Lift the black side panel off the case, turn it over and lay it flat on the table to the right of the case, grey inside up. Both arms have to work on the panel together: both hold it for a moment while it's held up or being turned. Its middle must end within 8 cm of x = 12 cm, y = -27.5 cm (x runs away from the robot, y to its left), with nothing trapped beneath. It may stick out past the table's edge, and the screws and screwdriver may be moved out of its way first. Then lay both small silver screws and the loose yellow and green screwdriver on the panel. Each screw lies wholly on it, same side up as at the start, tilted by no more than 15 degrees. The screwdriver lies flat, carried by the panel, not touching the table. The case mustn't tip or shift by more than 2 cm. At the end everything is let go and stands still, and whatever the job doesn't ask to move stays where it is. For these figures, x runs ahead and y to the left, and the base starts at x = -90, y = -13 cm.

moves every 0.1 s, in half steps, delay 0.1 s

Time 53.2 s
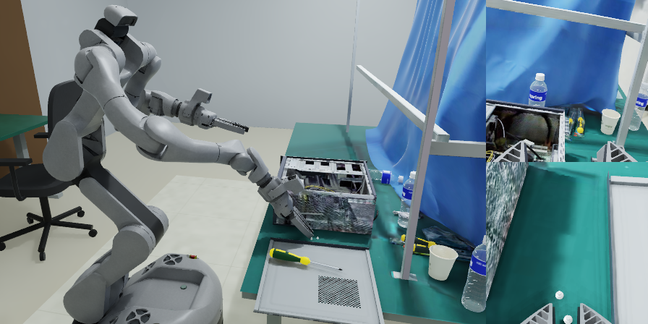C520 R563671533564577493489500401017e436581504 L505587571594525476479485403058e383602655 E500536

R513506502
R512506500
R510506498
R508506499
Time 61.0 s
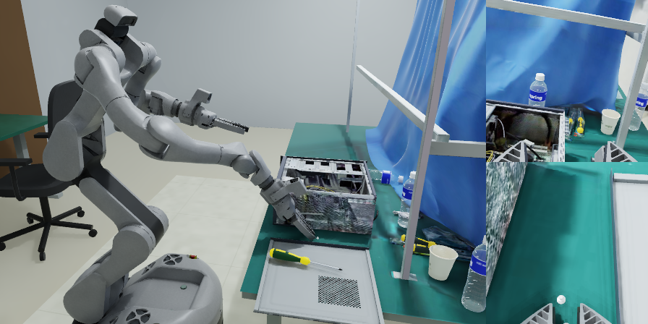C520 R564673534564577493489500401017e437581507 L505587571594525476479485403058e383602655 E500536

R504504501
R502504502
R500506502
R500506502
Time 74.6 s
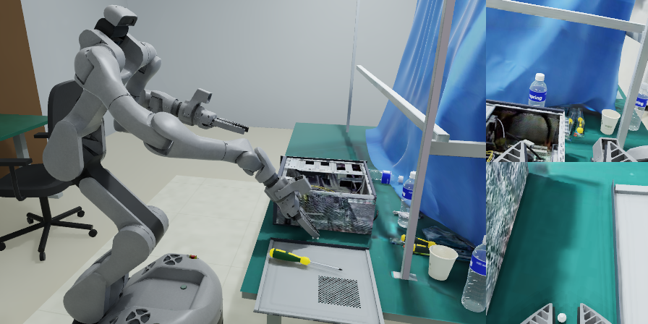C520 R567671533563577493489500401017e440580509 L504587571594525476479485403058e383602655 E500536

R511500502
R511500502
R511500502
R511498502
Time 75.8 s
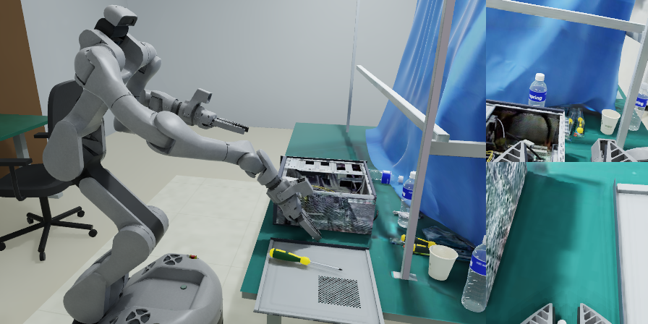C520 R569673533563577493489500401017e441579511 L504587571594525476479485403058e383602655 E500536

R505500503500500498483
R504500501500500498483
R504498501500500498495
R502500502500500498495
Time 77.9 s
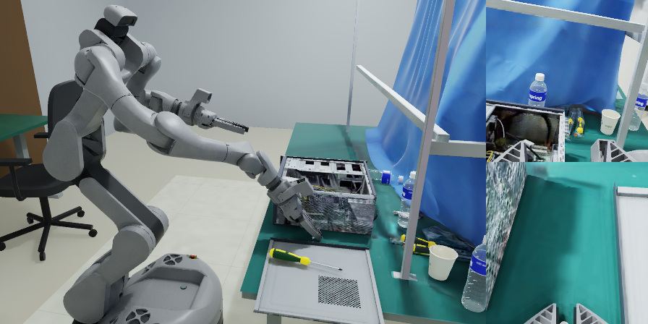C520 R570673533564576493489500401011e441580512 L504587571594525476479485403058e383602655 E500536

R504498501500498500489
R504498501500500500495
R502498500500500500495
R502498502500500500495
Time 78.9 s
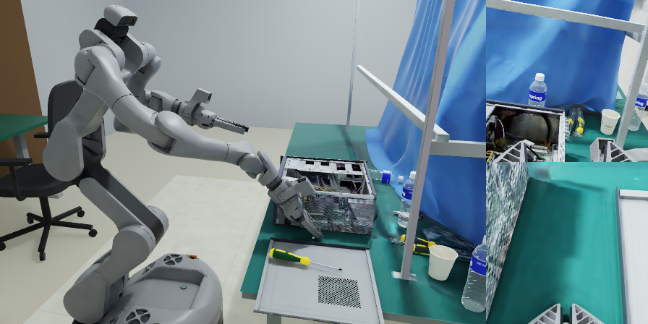C520 R570672534564576493489499401005e441579512 L504587571594525476479485403058e383602655 E500536

R500468500
R502466498
R502468498
R504480497
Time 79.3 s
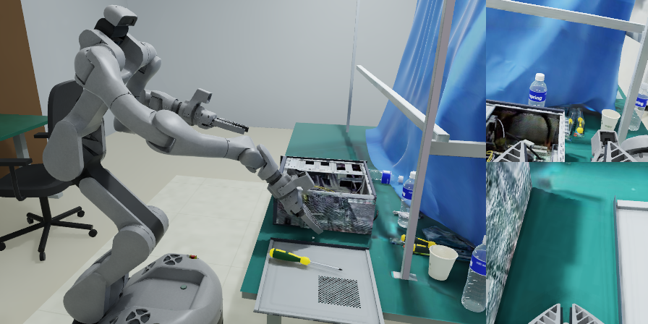C520 R570667534564576493490499401005e441578509 L504587571594525476479485403058e383602655 E500536

R502492498
hold
hold
hold
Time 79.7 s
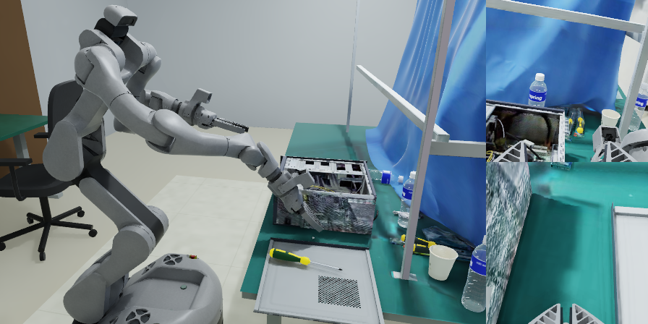C520 R570665533564576493489500401005e441578508 L504587571594525476479485403058e383602655 E500536

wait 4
R498500488
R496500476
R493502471
R491502473
R489504473
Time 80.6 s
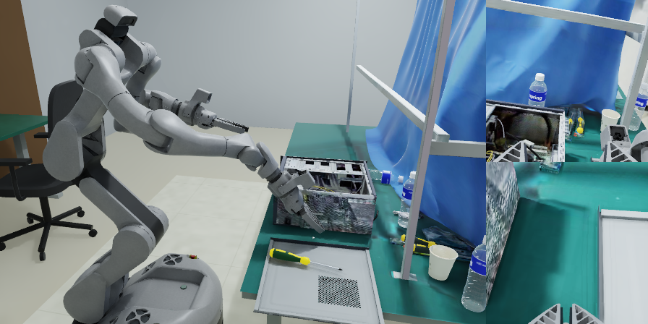C520 R570664528565576492489499401005e440577505 L504587571594525476479485403058e383602655 E500536

R489504473
R489506473
R491506473
R491508471
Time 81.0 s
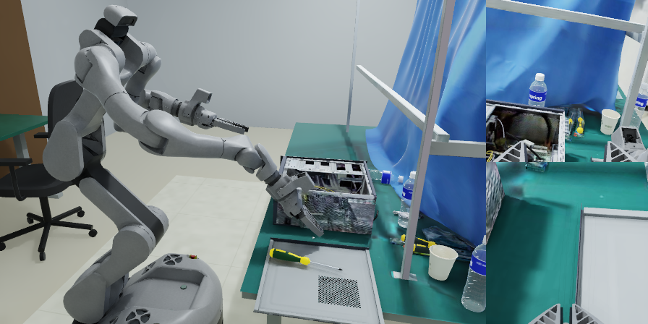C520 R568665523564576492489499401005e438577501 L504587571594525476479485403058e383602655 E500536

R491508471
R491506473
R492510475
R492514475
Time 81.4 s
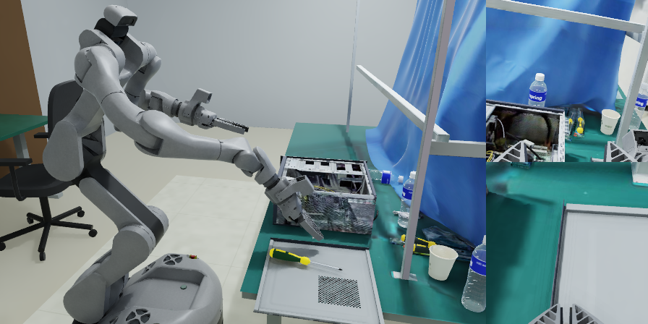C520 R567665517564576493489500401005e436576498 L504587571594525476479485403058e383602655 E500536

R495512485
R496514489
R498520488
R498518490
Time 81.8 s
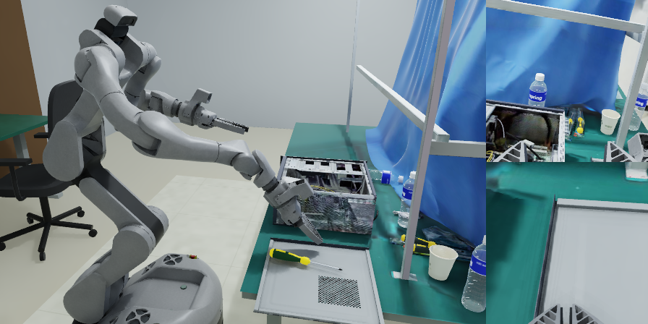C520 R566667514564576493489500401005e435577497 L504587571594525476479485403058e383602655 E500536

R497516494
R498516500
R498516502
R499512504
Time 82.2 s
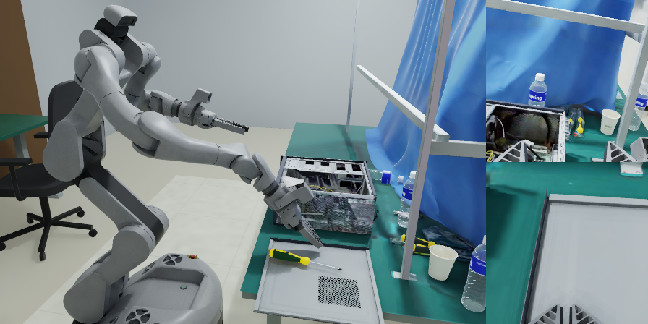C520 R566669513564576493489500401005e435577497 L504587571594525476479485403058e383602655 E500536

R499508504500498500514
R498508502500498500513
R498506500500500500511
R498504500
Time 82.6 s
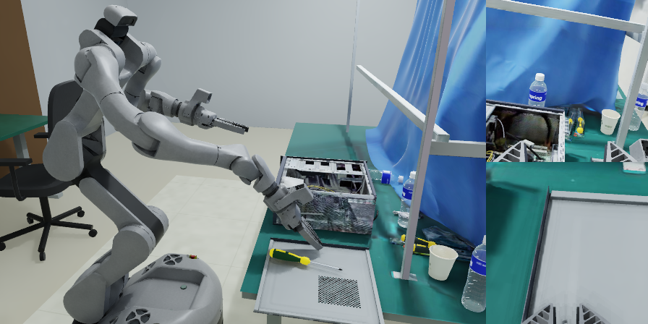C520 R566670513564576493489500401016e435577497 L504587571594525476479485403058e383602655 E500536

R498504502
hold
R498490500
R496478501
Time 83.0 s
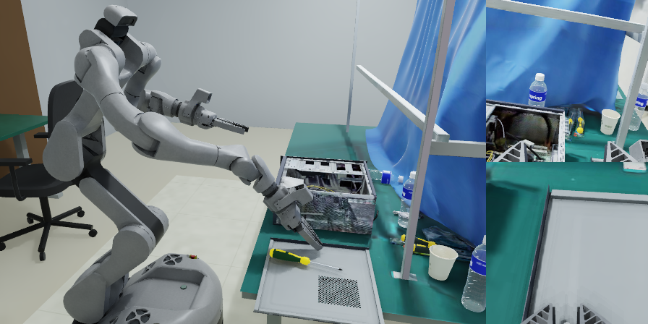C520 R566670514564576493489500401017e434577497 L504587571594525476479485403058e383602655 E500536

R496470499
R497466496
R499466496
R499474496
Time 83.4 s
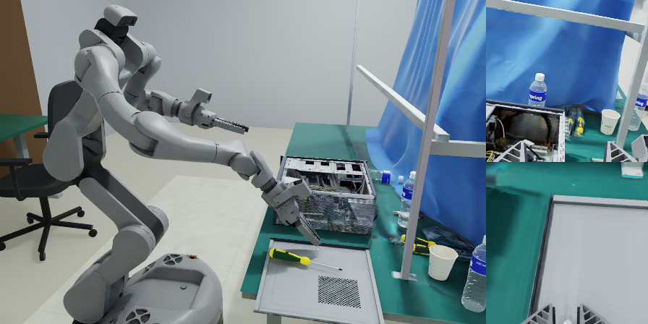C520 R564665514564576493489500401017e433576494 L504587571594525476479485403058e383602655 E500536

R502482498
R502490498
R504492497
R504492497
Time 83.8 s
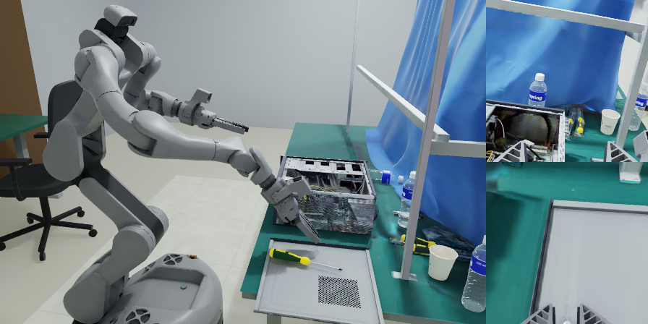C520 R564664514564576493489500401017e433576493 L504587571594525476479485403058e383602655 E500536

R504494497
R504494499
R502496500
hold
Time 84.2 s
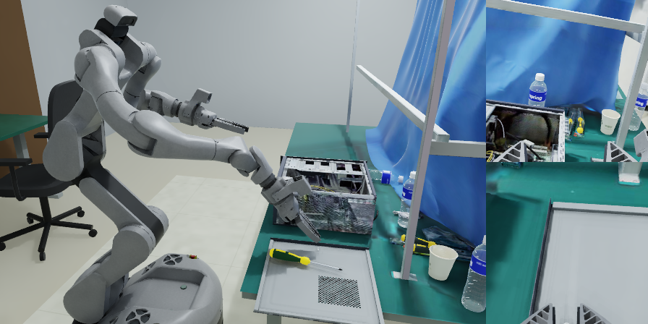C520 R564663514564576493489500401017e433575493 L504587571594525476479485403058e383602655 E500536

hold
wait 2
R495504531501490508500e519486505
R478506595502470524500e555456515
R461496627500456536500e581428523
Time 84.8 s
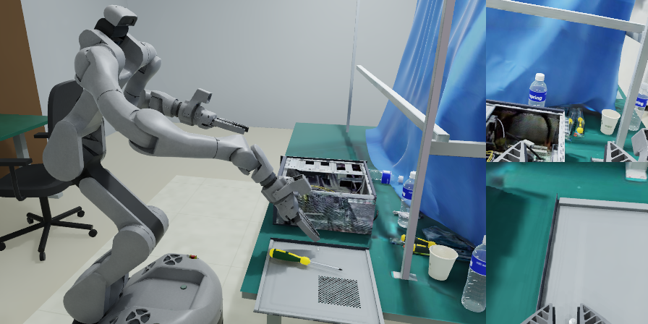C520 R562665519560580497494500400017e436573494 L504587571594525476479485403058e383602655 E500536

R473472592497464527500e571430522
R500468535497484509500e536462510
R505488507
hold
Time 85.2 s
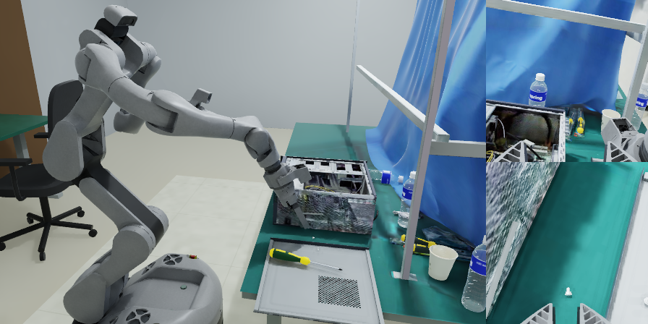C520 R557661533547588506513500401017e446563496 L504587572594525476480485403058e383602655 E500536

R496506501
R496506503
R496506503
R496504503
hold
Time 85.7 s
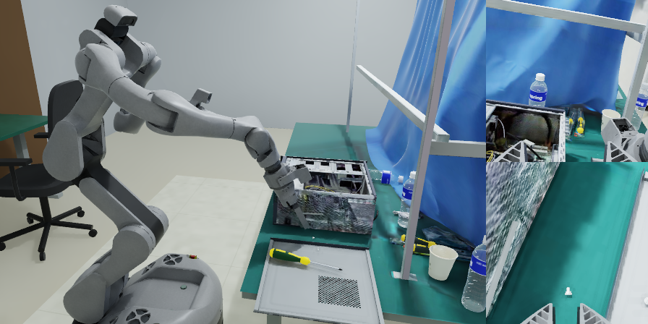C520 R557662533547588506513500401017e446563497 L504587572594525476480485403058e383602655 E500536

hold
R508510501500498500500
R516516501
R520516501498496500500
R521514503
R519512503
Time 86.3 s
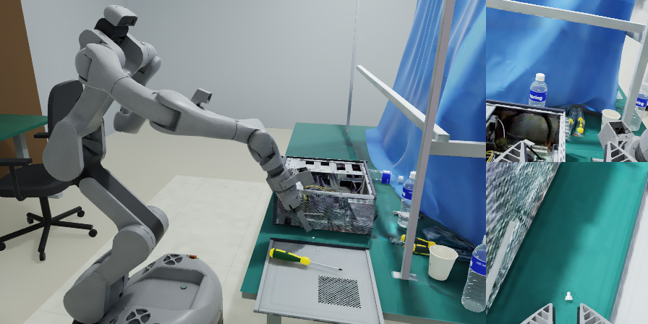C520 R559665534546588507515500401017e448564500 L504587572594525476480485403058e383602655 E500536

R516512501
R516510501500498500500
R516508501
R514504502
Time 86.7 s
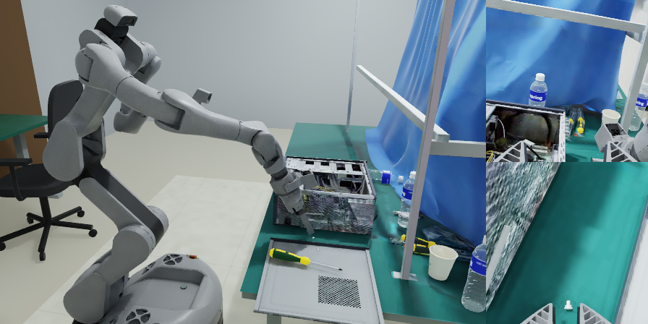C520 R562668534545589508516500401017e450564505 L504587572594525476480485403058e383602655 E500536

R511506502
R510506500
R512508500
R510506500
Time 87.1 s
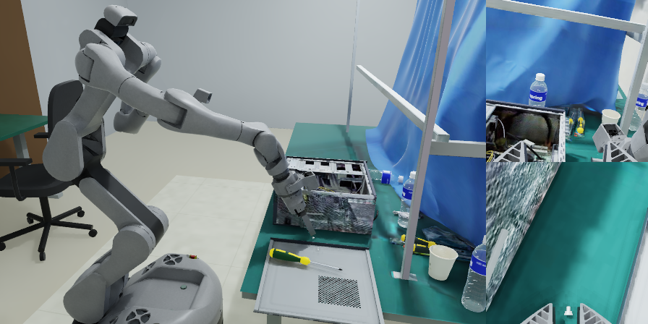C520 R563669534545589508517500401017e451564508 L504587572594525476480485403058e383602655 E500536

R511506502
R508506501
R506504501
R506504501
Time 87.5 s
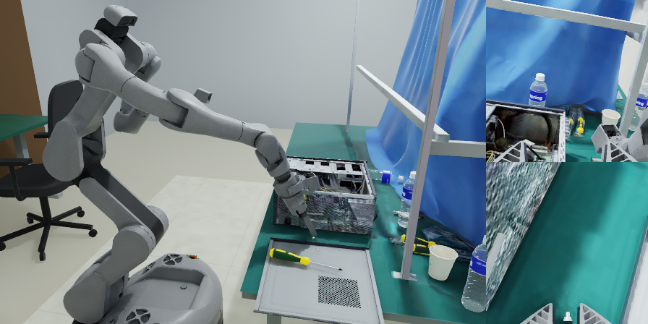C520 R564670534545589508517500401017e452564510 L504587572594525476480485403058e383602655 E500536

R506506499
R506506499
R504508499
R504508501
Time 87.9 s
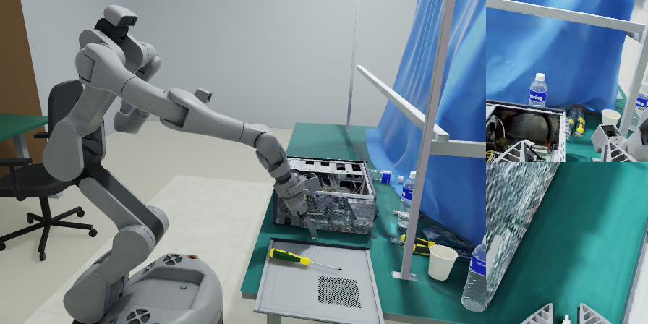C520 R565671534546589508517500401017e452565511 L504587572594525476480485403058e383602655 E500536

R502508502
R502508502
R502510500
R502510500
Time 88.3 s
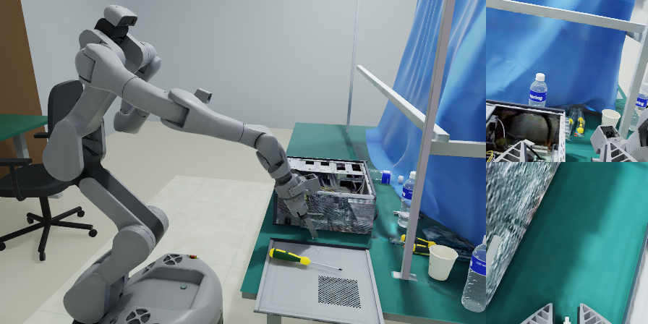C520 R565672534546589508517500401017e452565512 L504587572594525476480485403058e383602655 E500536

R500508500
R500506500
R500506500
R502506500
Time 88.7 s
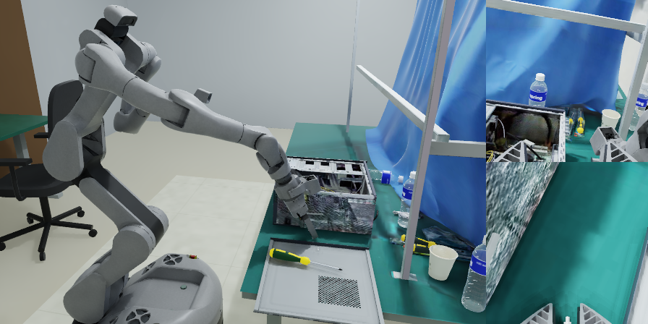C520 R565672534546589508517500401017e452565512 L504587572594525476480485403058e383602655 E500536

R502506500500498498483
R500504500500498498483
hold
R498504498
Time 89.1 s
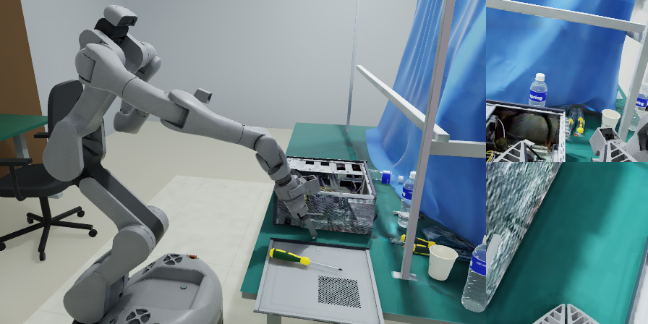C520 R566673535547588508517500402000e452566512 L504587572594525476480485403058e383602655 E500536

R498504498
R498504498
R498504498
R498504498
R498504498
R498504498
R498504498
R498504498
R498504498
R498504498
R498504498
R498504498
R498504498
R498504498
R498504498
R498504498500500500518
R498504498500500500518
R498504498500500500514
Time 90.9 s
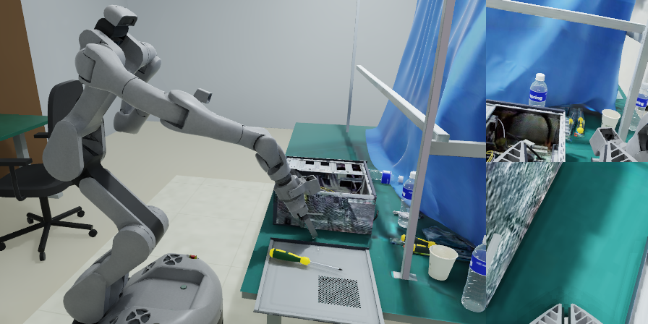C520 R565673534547588508517500402015e452566512 L504587572594525476480485403058e383602655 E500536

hold
hold
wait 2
R500490498
R496478499
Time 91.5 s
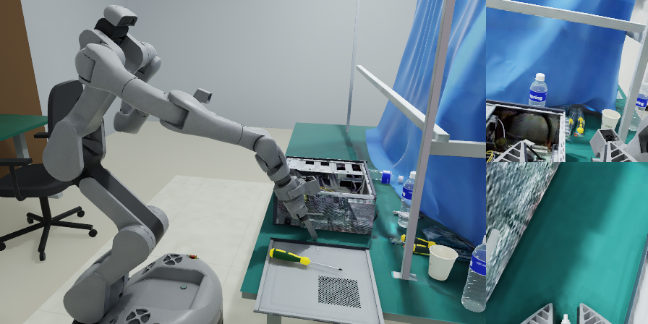C520 R565673534547588508518499402016e451566510 L504587572594525476480485403058e383602655 E500536

R487476496
R483474495
R485484493
R491492495
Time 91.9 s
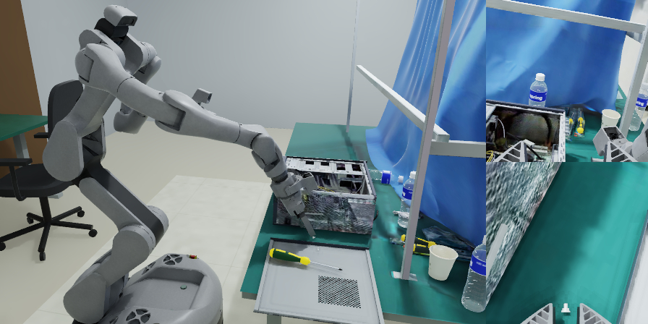C520 R562669533547588508518499402016e450565505 L504587572594525476480485403058e383602655 E500536

R496496499
R496496501
R494496501
R494496501
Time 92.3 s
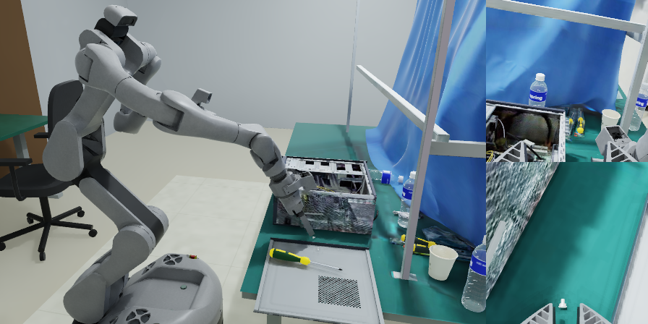C520 R561669533547588508518499402016e449565503 L504587572594525476480485403058e383602655 E500536

R492498499
R492500499
R492500499
R496500503
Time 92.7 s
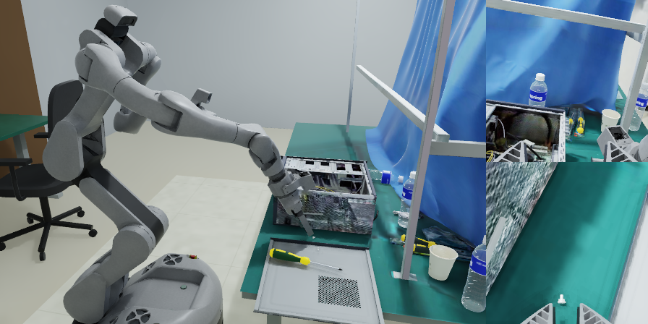C520 R560668533547588508518499402016e448564501 L504587572594525476480485403058e383602655 E500536

hold
hold
hold
hold
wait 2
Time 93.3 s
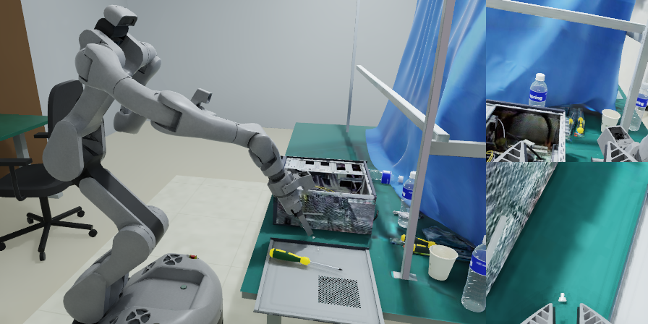C520 R560668533547588508518500402016e448565501 L504587572594525476480485403058e383602655 E500536

R504504501
R509506503
R511506504
R513506504
R513506502
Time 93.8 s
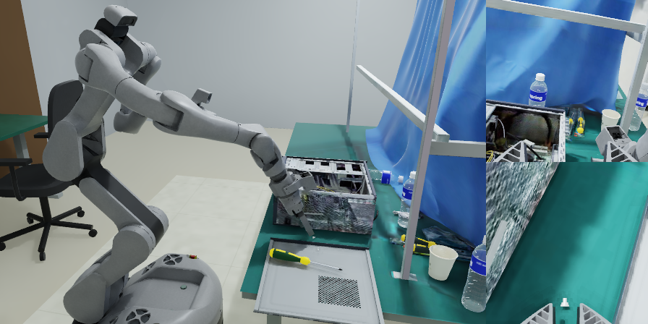C520 R562669534547588509517501401016e449565504 L504587572594525476480485403058e383602655 E500536

R511506502
R510504500
R510502500
R510502498
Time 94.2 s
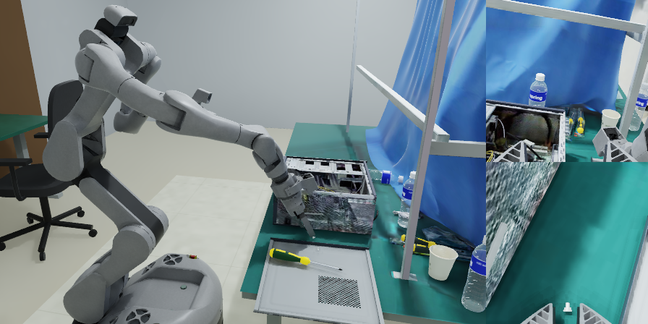C520 R563671534546588509517501401016e450565507 L504587572594525476480485403058e383602655 E500536

R510502498
R510502498
R510502498
R508502499
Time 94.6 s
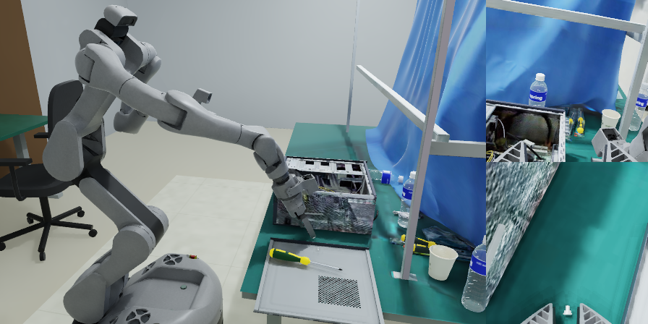C520 R563672534546588509517501401016e451565509 L504587572594525476480485403058e383602655 E500536

R508502499
R508502499
R506504499
R506504499
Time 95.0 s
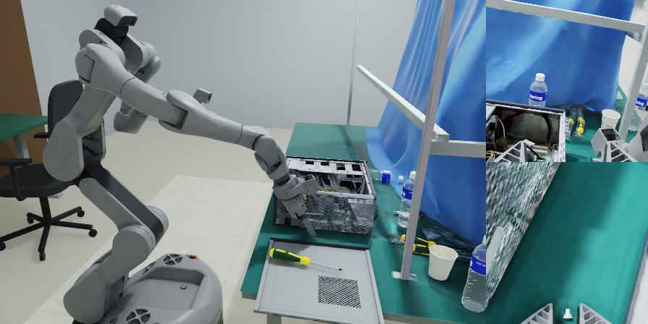C520 R564672535546588509517501401016e451566510 L504587572594525476480485403058e383602655 E500536

R506506497
R504506497
R502506498
R502506498
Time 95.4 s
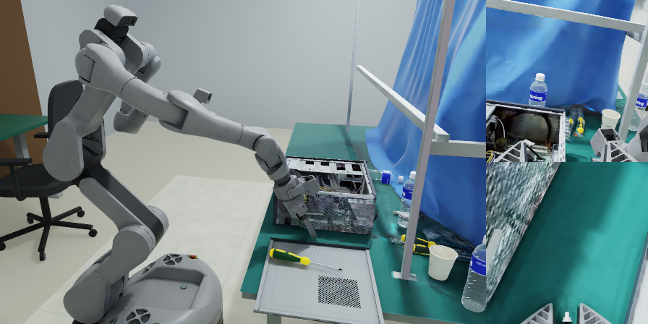C520 R565673535546588508517501401016e451566511 L504587572594525476480485403058e383602655 E500536

R502506498
R502506500
R502504498
R502504498
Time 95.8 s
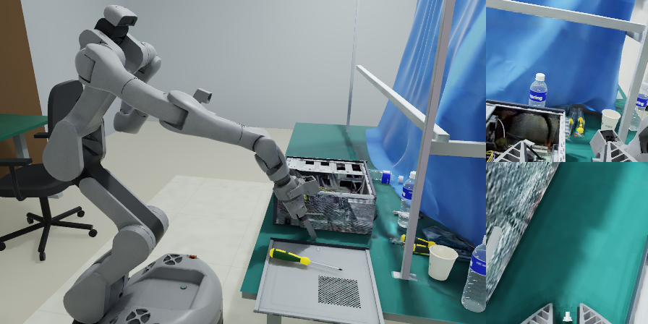C520 R564673535546588508517501401016e451566511 L504587572594525476480485403059e383602655 E500536

R504504497
R504502497
hold
R501502496
